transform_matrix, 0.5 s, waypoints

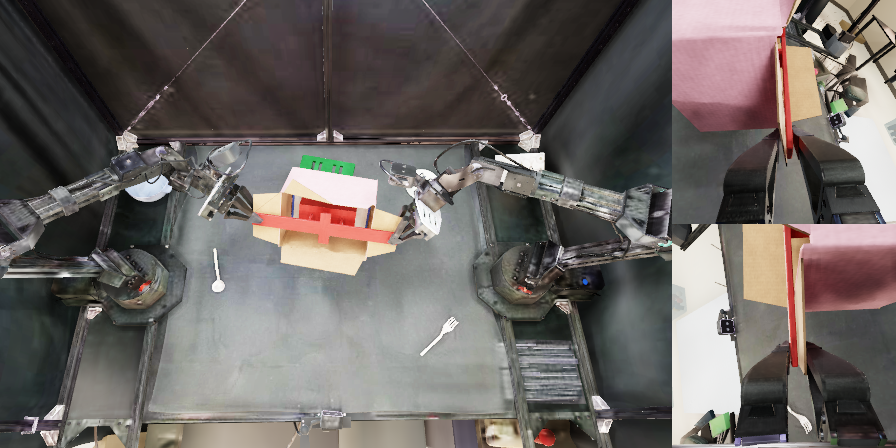R 25 -128 235, -32 65 -69, 84 -15 -52, 8. L 74 151 239, -37 -83 -42, -84 11 53, 8. Camera -308 4 1033, 42 -2 -91, -2 -100 1
right matrix: 0.440 0.841 -0.315 0.025 0.747 -0.148 0.648 -0.128 0.499 -0.520 -0.693 0.235; gripper: 0.008
left matrix: 0.394 -0.840 -0.373 0.074 -0.549 0.110 -0.828 0.151 0.737 0.532 -0.418 0.239; gripper: 0.008

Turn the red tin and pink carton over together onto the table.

right matrix: 0.599 0.386 -0.701 -0.024 0.768 -0.029 0.640 -0.138 0.227 -0.922 -0.313 0.217; gripper: 0.000
left matrix: 0.793 -0.393 -0.466 -0.008 -0.503 0.010 -0.864 0.139 0.344 0.920 -0.189 0.218; gripper: 0.000
